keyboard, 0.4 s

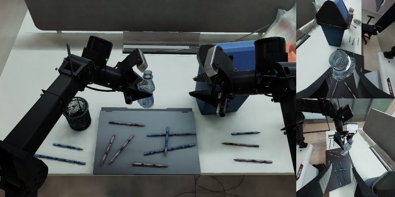R 139 514 397, -82 50 28, 31 -4 95, 45. L 12 609 459, 85 52 10, 22 -17 -96, 49. Camera 856, 2 82 57, 100 -3 0

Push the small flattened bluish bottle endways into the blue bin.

L> d52 r18 s25 i19 e18 l4 x43
